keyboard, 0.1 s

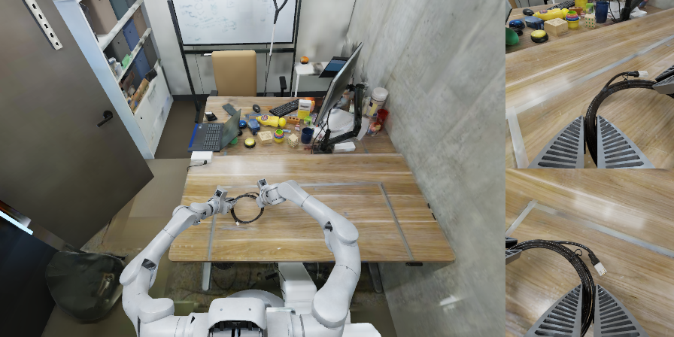R 14 1173 701, -18 89 42, 92 0 39, 15. L -137 1180 712, 42 68 60, 83 -2 -56, 16. Camera 1276, -2 78 62, 100 3 0

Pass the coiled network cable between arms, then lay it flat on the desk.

R> x13 L> x16
